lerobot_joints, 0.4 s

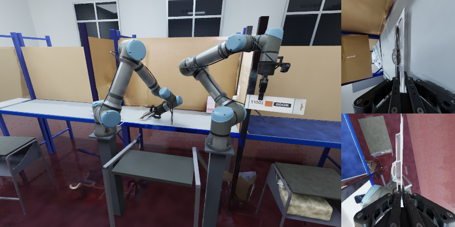R joints -37 -141 120 -71 -99 -24, -16 -560 510, -17 3 -99, -96 23 17, 4. L joints -132 -117 -115 -81 134 -53, 318 169 220, 13 83 -54, -7 -53 -84, 15. Camera -900 -278 731, 91 20 -36, 21 -98 0
{"right_j1.pos": -37.0, "right_j2.pos": -140.6, "right_j3.pos": 119.7, "right_j4.pos": -71.4, "right_j5.pos": -98.6, "right_j6.pos": -23.6, "right_grip.pos": 4, "left_j1.pos": -132.1, "left_j2.pos": -117.3, "left_j3.pos": -114.9, "left_j4.pos": -80.9, "left_j5.pos": 134.4, "left_j6.pos": -52.9, "left_grip.pos": 17}

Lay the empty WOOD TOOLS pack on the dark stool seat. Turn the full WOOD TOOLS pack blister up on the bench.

{"right_j1.pos": -36.2, "right_j2.pos": -125.5, "right_j3.pos": 126.8, "right_j4.pos": -87.0, "right_j5.pos": -86.2, "right_j6.pos": -25.1, "right_grip.pos": 0, "left_j1.pos": -133.9, "left_j2.pos": -111.5, "left_j3.pos": -110.3, "left_j4.pos": -89.7, "left_j5.pos": 131.6, "left_j6.pos": -52.5, "left_grip.pos": 53}
